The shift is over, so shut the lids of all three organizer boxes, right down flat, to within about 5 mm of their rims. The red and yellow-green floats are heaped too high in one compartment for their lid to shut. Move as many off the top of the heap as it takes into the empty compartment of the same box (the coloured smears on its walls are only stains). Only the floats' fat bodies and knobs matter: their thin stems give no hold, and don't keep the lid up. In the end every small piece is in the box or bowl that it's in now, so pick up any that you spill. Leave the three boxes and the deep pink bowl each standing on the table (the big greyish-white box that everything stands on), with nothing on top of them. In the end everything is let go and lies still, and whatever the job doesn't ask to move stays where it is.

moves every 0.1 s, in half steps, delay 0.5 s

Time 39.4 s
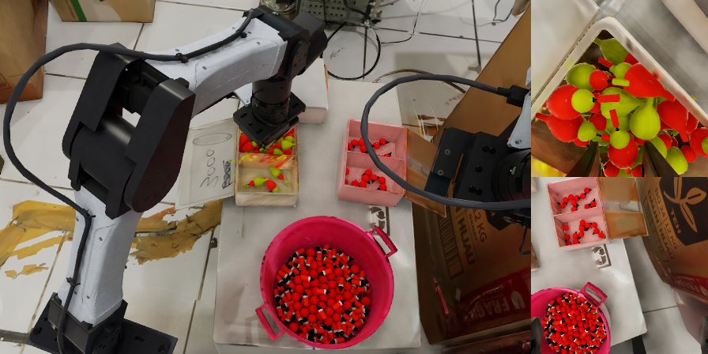C563 R561607301513591540594501467098 L505668350500600500575500566027

L495506494
L495506494
L491506489495500504507
L486506483492500506500
L490478488494504505500
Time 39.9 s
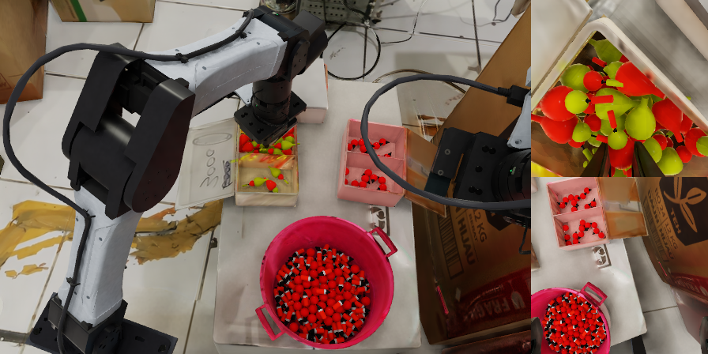C563 R561607301513591540594501467098 L505668350501600501575498566016

L492452491498510504500
L492440481500530503500
L498432476503548500500
L495440465506568498500
L495446457507580496500
L495458447507588496500
L498468450509590495500
L501482460511582494500
L506492469512574493500
L509518482509554492500
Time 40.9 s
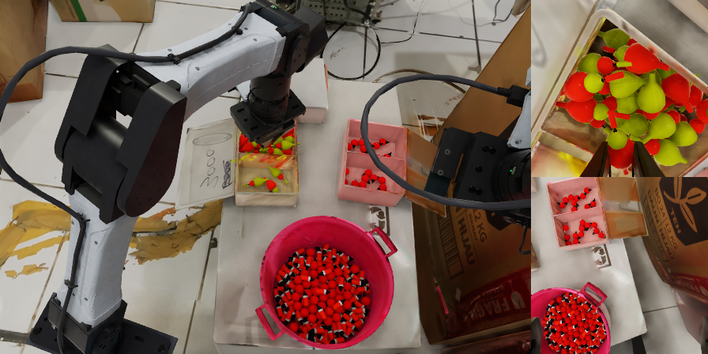C563 R561607301513591540594501467098 L503663347500600499586501551016

L511540494508538494500
L507540502506522495500
L506534508506514495500
L512516511506510495500
L512506511506508495500
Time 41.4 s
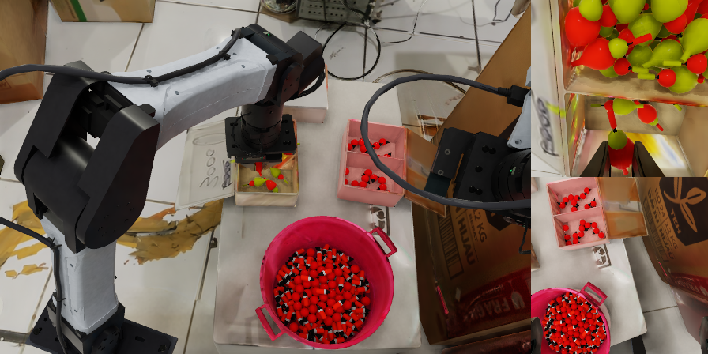C563 R561607301513591540594501467098 L500664335499600497600501507016

L512498511505506496500
L509496508505506496500
L508496506504506499500
L508496506504506499500
L505496506
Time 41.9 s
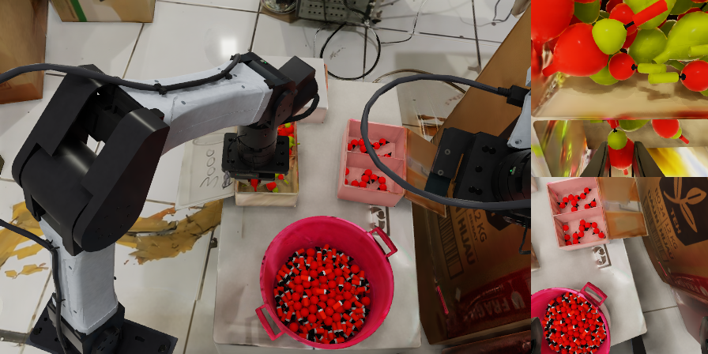C563 R561607301513591540594501467098 L499672333499600498600501497016

L505496503
L505496503
L504496502
L503496503
L503496503
